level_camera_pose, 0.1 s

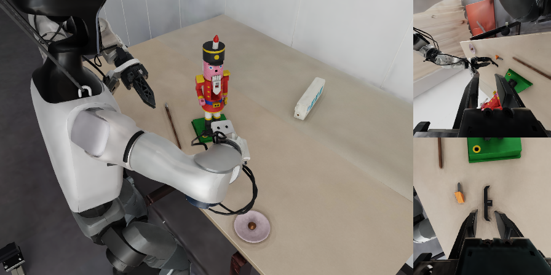R 38 606 536, -12 87 48, 97 1 22, 32. L -135 461 615, 56 60 -57, -16 76 63, 28. Camera 624, 0 69 73, 100 0 0
R510651384488587548597501522032 L466615404556560443484576563028

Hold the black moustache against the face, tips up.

R509652385488587548597501522033 L466615404556560443484576563027
